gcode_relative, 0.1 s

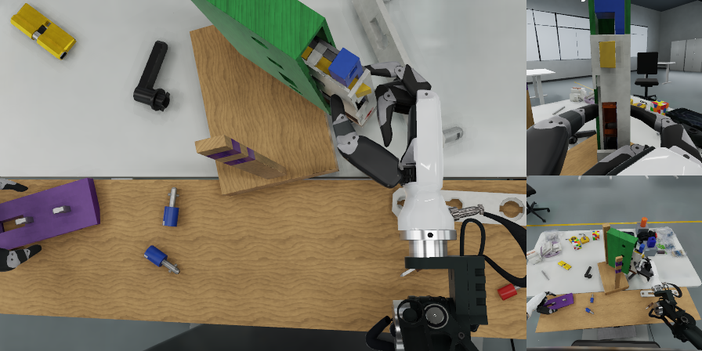R 453 -92 213, 50 85 18, 86 -50 -3, 26, tips -3 113 204, -4 159 210, -13 120 143, -34 125 144, -52 130 146. L 276 345 37, 21 -52 -83, 93 38 0, 77, tips 10 86 207, 12 183 215, 20 119 144, 41 125 145, 59 131 146. Camera 317 -162 859, 6 22 -97, 12 -97 -21

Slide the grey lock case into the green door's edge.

T1 G91 G1 X0.4 Y2.9 Z-0.1 A0.0 B0.0 C0.0 S0.0
T2 G91 G1 X0.0 Y0.0 Z0.0 A0.0 B0.0 C0.0 S82.3
